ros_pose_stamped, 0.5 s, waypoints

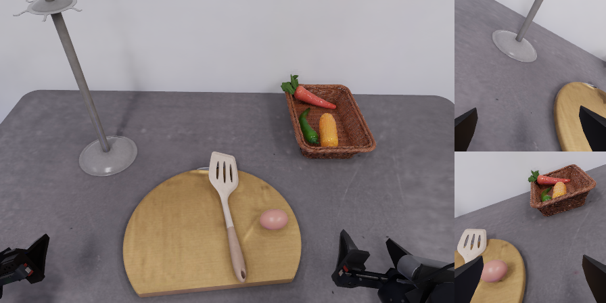R 238 -279 148, 97 13 -22, 4 -94 -34, 88. L 228 287 120, 94 -14 -30, 2 -88 48, 88. Camera -35 -59 622, 71 2 -71, 3 -100 0
right_pose: {position: {x: 0.2382, y: -0.2793, z: 0.1479}, orientation: {x: -0.776, y: 0.089, z: -0.606, w: 0.150}}
right_gripper: {position: 0.0878}
left_pose: {position: {x: 0.2278, y: 0.2874, z: 0.1203}, orientation: {x: 0.791, y: 0.152, z: 0.559, w: 0.195}}
left_gripper: {position: 0.0878}

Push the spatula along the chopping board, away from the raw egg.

right_pose: {position: {x: 0.2853, y: -0.1629, z: 0.1679}, orientation: {x: -0.923, y: -0.010, z: -0.375, w: 0.090}}
